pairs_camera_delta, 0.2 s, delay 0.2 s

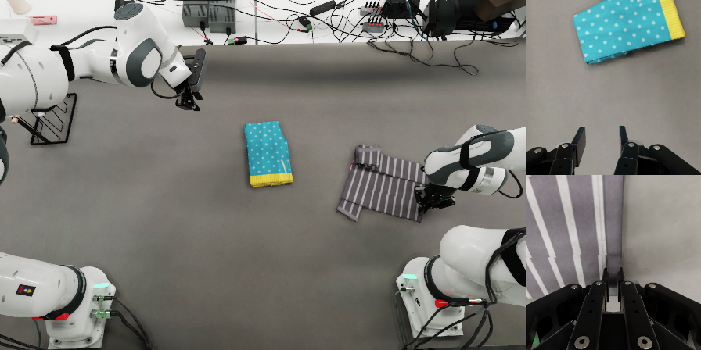R 543 116 1068, -11 65 75, 95 30 -12, 11. L -210 -232 1008, 24 38 89, -14 92 -35, 40. Camera 1043, 1 -39 -92

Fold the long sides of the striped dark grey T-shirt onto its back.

R: position x=-10 y=-16 z=-22 rotation rx=-1.6 ry=-0.5 rz=-1.4 grip=-11 | L: position x=+0 y=+0 z=+0 rotation rx=+0.0 ry=+0.0 rz=-0.1 grip=-1
